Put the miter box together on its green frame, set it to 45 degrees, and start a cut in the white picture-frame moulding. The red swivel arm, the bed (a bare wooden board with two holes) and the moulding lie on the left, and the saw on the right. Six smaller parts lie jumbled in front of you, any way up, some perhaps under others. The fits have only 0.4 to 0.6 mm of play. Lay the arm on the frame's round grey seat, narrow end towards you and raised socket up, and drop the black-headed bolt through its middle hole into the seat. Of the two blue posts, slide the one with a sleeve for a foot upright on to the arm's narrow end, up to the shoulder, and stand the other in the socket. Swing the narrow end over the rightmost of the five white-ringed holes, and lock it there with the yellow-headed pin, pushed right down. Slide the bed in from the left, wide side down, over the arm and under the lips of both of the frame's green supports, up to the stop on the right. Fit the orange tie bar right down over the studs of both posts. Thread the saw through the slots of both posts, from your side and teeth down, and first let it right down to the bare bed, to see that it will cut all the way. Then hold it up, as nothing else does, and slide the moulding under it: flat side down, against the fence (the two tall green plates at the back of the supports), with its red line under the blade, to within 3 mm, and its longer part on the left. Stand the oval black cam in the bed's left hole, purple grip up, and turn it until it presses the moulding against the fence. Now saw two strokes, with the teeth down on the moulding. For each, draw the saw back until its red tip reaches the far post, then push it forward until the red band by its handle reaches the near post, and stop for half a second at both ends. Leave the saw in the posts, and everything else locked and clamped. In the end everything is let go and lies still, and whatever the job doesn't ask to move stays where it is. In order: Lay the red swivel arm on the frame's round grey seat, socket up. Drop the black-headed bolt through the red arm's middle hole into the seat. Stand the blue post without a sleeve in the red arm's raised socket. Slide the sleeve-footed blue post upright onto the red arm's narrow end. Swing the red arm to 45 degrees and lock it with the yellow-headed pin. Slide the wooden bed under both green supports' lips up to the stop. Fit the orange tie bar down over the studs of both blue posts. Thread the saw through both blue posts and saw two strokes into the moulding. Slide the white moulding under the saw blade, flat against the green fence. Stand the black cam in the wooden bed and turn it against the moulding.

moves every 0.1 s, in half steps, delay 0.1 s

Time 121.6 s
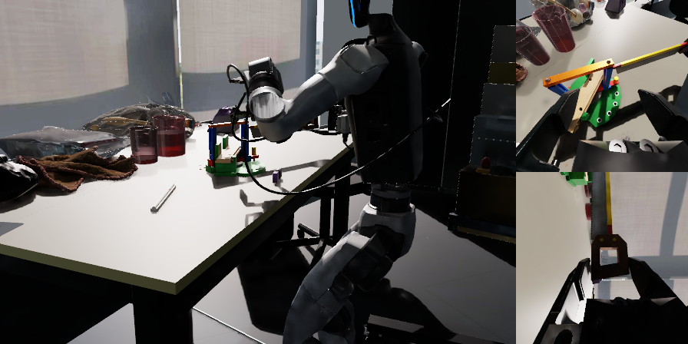C515 R542552597401501513499400502052e607510589 L498548547476558578596501529081e511534472

hold
hold
hold
hold
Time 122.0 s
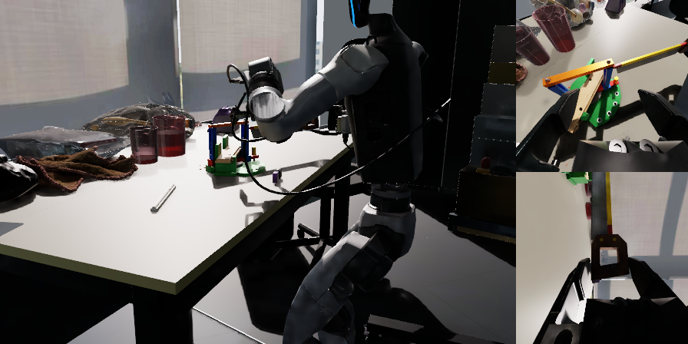C515 R543552597401501513499400502052e607510589 L498548547476558578596501529081e511534472

R498500499
R499500497
hold
R499500497
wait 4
R498500499
R496500498
R496500498
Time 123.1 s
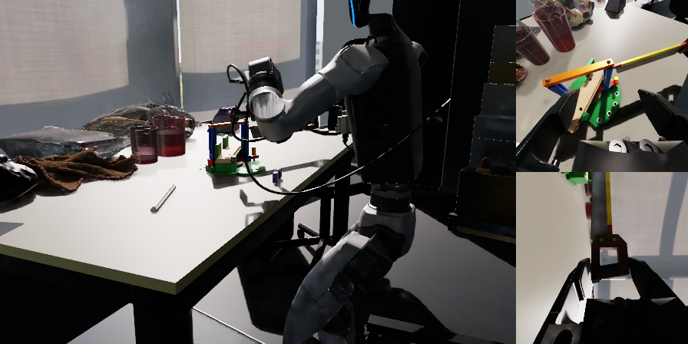C515 R542553597401502513499400502052e607510589 L498548547476558578596501529081e511534472

R496500498
R496498498
R496498498
R495498497
